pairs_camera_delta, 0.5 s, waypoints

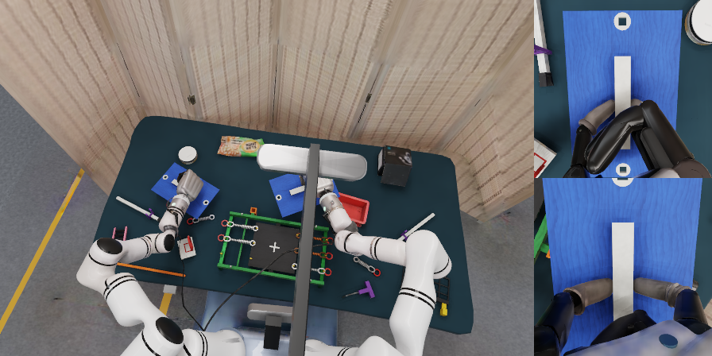R 134 35 1152, -18 26 95, -33 -92 19, 18, tips 14 96 115, 4 117 149, -8 77 94, -25 82 78, -43 75 77. L -307 42 1233, -25 30 92, 54 -75 39, 17, tips 17 96 114, 44 113 140, 34 76 79, 51 74 70, 61 80 51. Camera 1205, 2 -46 -89

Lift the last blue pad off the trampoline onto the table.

R: position x=-20 y=-8 z=+57 rotation rx=-9.8 ry=+4.7 rz=+16.5 grip=-18 thumb thumb_x=+0 thumb_y=+0 thumb_z=+0 | L: position x=-34 y=-13 z=+45 rotation rx=-0.6 ry=-9.2 rz=-17.3 grip=-17 thumb thumb_x=+0 thumb_y=+0 thumb_z=+0 index index_x=+0 index_y=+0 index_z=+0
